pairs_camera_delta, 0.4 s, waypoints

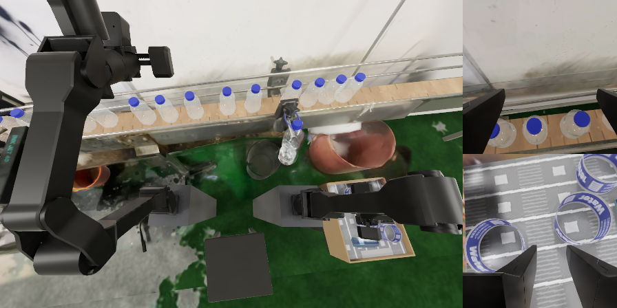R 502 217 661, 52 29 81, -6 95 -31, 27. L -229 -242 446, -1 -55 84, 100 -1 1, 86. Camera 635, -2 -31 -95

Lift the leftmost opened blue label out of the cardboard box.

R: position x=+15 y=-33 z=-4 rotation rx=+0.2 ry=+0.3 rz=+0.3 grip=-1 | L: position x=+0 y=+0 z=+0
